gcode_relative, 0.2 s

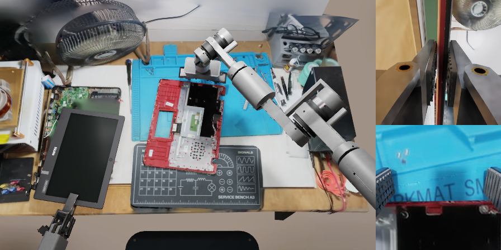R 634 -33 12, 34 -5 -94, -15 -99 0, 76. L 237 337 32, 96 -28 -9, 9 -1 100, 8. Camera 15 18 1130, 38 0 -93, 0 -100 0

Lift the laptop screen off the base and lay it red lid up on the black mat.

T1 G91 G1 X-11.6 Y5.8 Z1.3 A0.1 B-0.3 C0.6 S76.5
T2 G91 G1 X0.4 Y-0.2 Z1.8 A0.0 B0.0 C0.0 S0.0
